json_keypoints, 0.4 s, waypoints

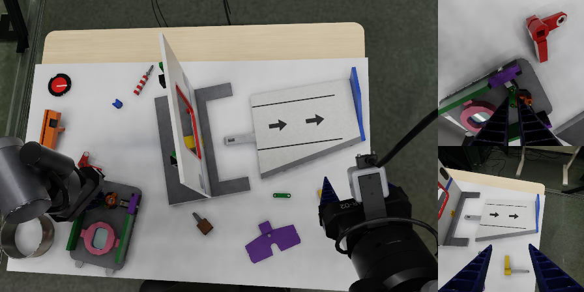R 244 -320 200, 72 19 -67, 26 -97 0, 57. L 209 169 37, -1 0 -100, 78 -63 -1, 14. Camera 155 -203 856, 21 13 -97, 3 -99 -13
{"right": {"points": [157.9, -342.8, 280.1, 234.5, -282.3, 200.3, 254.2, -357.0, 200.1]}, "left": {"points": [210.3, 169.0, 156.7, 221.9, 157.9, 36.6, 195.1, 179.6, 36.9]}}

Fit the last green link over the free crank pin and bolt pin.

{"right": {"points": [160.3, -326.3, 274.8, 238.4, -272.6, 191.7, 245.5, -349.6, 184.8]}, "left": {"points": [209.6, 168.8, 176.7, 220.3, 158.3, 56.5, 194.7, 178.9, 56.9]}}
